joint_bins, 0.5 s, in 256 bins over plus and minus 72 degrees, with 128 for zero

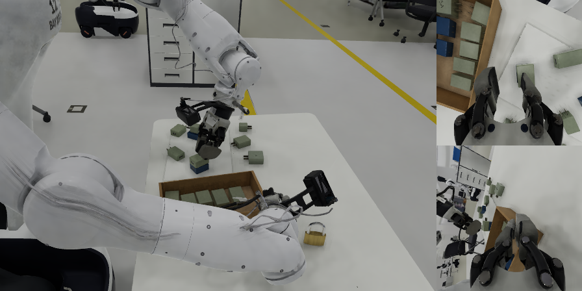R joints -34 -78 75 -32 -19 -39 62, 543 -86 72, 28 88 -39, 38 -47 -79, 0. L joints -12 -78 43 -54 105 -37 62, 388 105 82, -44 -26 -86, -42 90 -6, 43. Camera 344 -656 612, 10 83 -55, 99 -12 0

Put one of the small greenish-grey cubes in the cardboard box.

128 128 128 128 128 128 128 0 121 128 145 120 162 184 136 88
